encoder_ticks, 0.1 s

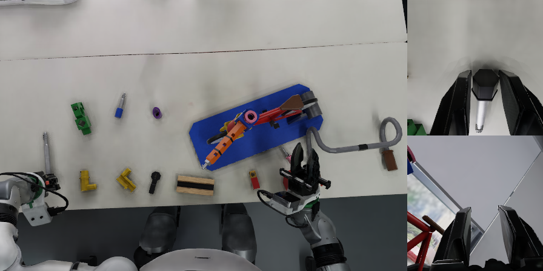R joints 9 -43 11 -5 -33 -30 -59, 249 -195 200, 72 15 67, -44 -65 62, 23. L joints -60 98 -92 17 74 -43 10, 177 386 13, 16 5 -99, -24 97 1, 22. Camera 176 -7 862, 15 2 -99, 3 -100 -1
2147,1554,2177,1986,1677,1706,1371,23,1363,3168,999,2243,2895,1556,2159,22

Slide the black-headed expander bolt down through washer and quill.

2147,1554,2177,1986,1677,1706,1371,24,1347,3184,1006,2233,2901,1534,2160,0
